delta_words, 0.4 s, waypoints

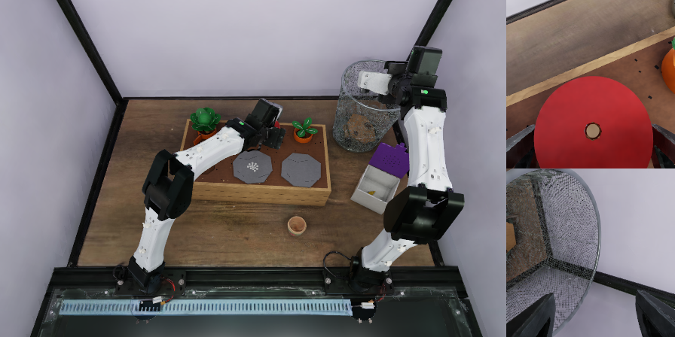R 376 581 662, 4 50 86, 2 -86 50, 55. L 54 792 636, 32 72 62, 88 1 -47, 75. Camera 938, 0 85 53, 100 0 0

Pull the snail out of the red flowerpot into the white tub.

R right 0 tipaway 0 open 1 L right 1 up 4 tipaway 0 close 19
